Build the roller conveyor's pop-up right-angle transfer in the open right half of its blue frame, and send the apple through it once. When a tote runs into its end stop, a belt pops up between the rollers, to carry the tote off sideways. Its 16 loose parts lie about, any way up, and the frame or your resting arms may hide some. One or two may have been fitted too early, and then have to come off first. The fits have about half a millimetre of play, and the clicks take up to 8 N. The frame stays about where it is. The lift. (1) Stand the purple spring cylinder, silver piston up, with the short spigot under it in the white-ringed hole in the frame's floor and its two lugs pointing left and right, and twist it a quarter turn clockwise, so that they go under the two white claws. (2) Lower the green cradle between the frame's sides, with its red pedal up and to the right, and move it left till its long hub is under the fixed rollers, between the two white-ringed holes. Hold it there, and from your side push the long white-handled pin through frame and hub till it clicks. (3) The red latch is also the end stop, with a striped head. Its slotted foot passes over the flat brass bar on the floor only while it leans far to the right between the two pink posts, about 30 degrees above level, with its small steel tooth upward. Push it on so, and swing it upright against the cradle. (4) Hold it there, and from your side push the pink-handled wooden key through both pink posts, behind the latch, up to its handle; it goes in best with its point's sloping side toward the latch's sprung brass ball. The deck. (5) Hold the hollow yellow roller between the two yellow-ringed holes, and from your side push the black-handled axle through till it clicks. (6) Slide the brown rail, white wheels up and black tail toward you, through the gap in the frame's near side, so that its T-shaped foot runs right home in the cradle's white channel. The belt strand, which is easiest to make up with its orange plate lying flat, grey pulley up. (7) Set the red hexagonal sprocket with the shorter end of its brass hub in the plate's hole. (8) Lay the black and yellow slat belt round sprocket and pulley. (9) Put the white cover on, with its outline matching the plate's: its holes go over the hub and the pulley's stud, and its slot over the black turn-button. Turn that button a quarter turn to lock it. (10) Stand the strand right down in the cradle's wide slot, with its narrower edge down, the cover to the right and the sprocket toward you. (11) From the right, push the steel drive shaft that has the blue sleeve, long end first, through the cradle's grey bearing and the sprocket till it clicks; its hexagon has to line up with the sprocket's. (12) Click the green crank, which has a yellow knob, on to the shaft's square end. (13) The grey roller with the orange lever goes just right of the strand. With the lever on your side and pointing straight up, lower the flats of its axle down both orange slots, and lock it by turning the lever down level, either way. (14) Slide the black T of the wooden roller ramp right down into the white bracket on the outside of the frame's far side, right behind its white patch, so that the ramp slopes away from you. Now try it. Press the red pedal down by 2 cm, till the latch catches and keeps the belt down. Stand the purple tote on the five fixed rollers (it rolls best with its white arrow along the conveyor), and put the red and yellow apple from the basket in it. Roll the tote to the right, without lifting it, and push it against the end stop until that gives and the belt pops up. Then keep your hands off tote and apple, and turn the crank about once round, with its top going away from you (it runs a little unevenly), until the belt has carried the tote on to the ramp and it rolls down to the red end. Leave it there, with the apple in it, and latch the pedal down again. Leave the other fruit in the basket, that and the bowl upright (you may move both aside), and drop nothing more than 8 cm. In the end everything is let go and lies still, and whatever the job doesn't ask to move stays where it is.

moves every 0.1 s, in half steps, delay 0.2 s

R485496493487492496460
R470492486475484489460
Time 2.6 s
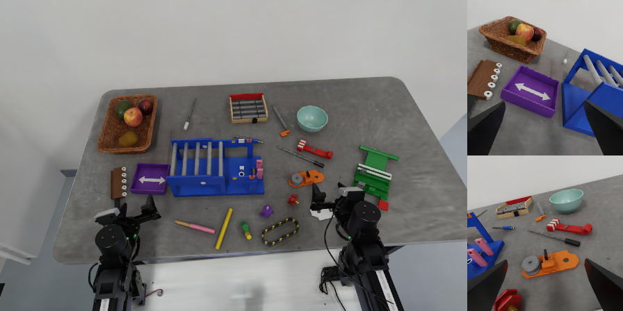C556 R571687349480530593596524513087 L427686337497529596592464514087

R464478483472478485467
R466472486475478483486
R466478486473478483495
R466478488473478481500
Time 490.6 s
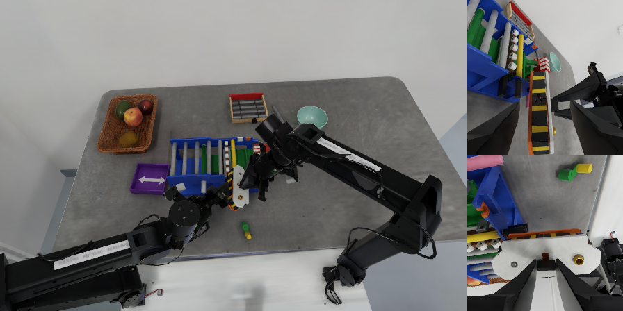C556 R505666339444583498492493401021 L493662334549534580559419498055

R501498504
hold
hold
hold
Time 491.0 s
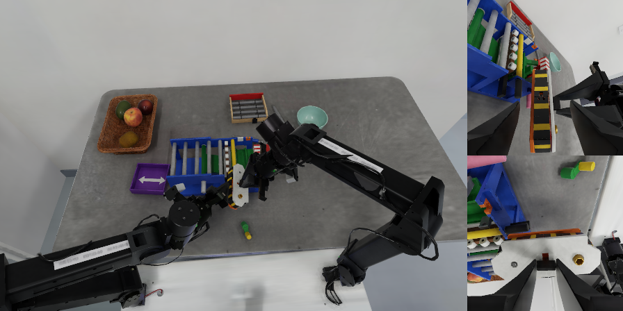C556 R505665339443582500492495400021 L493662334549534580559419498055

hold
L504506511502496502500
L510512522504492503500
L511512526506490503500
L511508528508488501500
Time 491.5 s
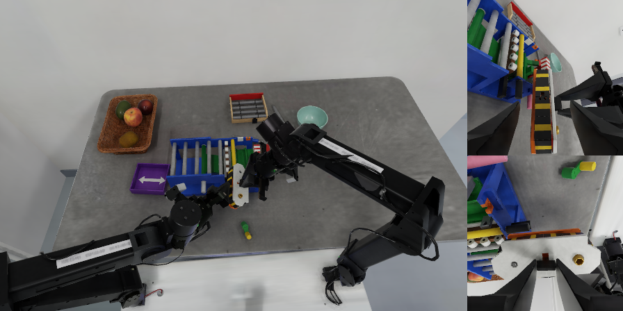C556 R505665339443582501492495400021 L493663335548534581559420498055

L509504528506492501500
L510502526
L505496515
L510494512
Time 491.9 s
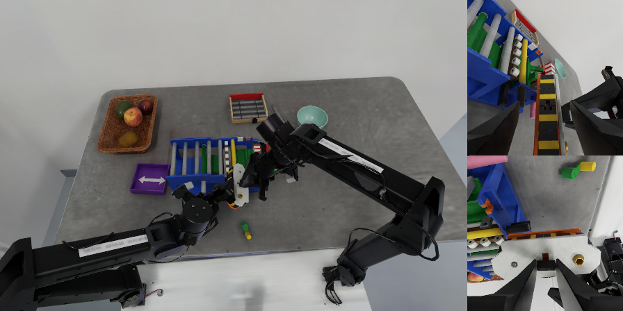C556 R505665339443582501492495400021 L495667340542533585562421500055

L510496512
L512498514
L512496514
L512496514
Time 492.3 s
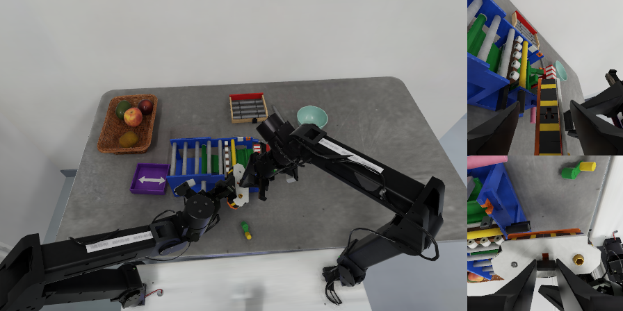C556 R505665339443582501492495400021 L496667342541533585562421500055

L512496514
L508496510
L505492505
L504492503
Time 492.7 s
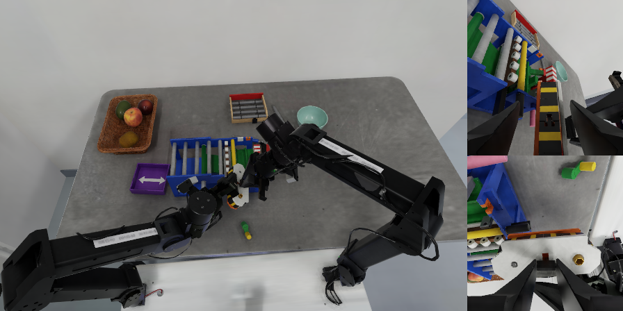C556 R505665339443582501492495400021 L498668345541533585562421500055

L504492503
L504494501
L504494501
L504494501
L502496500
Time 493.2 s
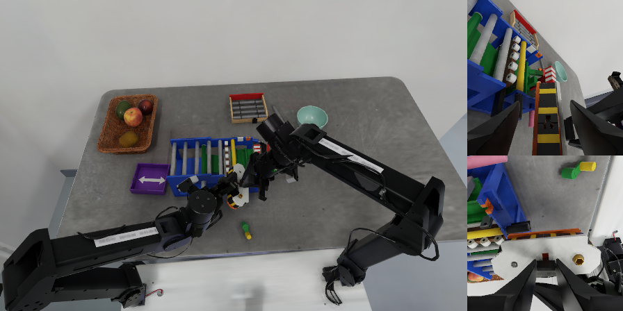C556 R505665339443582501492495400021 L498668345542532585562421500055

hold
hold
hold
L500502500500500500460
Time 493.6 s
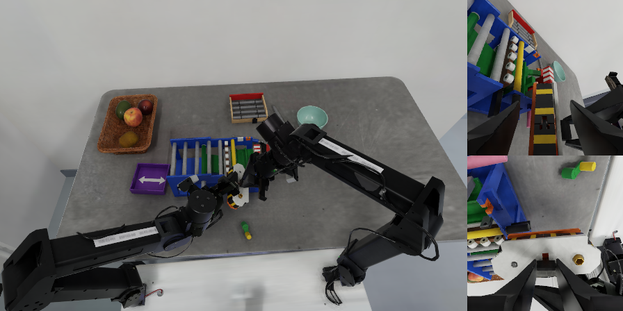C556 R505665339443582501492495400021 L498667345542532585561421499055

L500500500500500500460
L500502500500500500460
L498504500500500502477
L498504500500500502477
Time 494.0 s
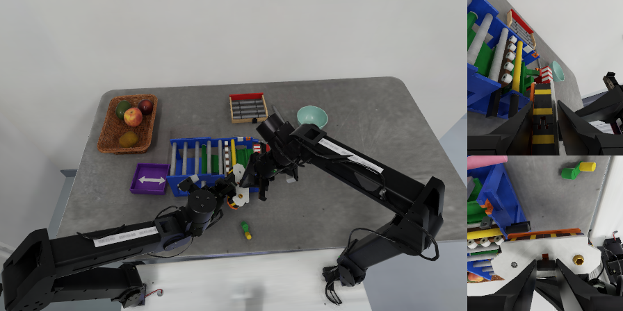C556 R505665339443582501492495400021 L499667345543531585561420499025

L498504502500500502477
L498504502
L498504500
hold
hold
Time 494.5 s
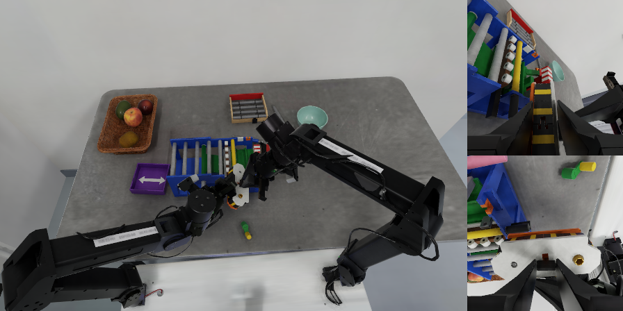C556 R505665339443582501492495400021 L499667345543531585561421499024

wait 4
L498502500500498502532
L498502500500498502532
L500500500500500500526
L506492499501502496506
L506492499
L506492499
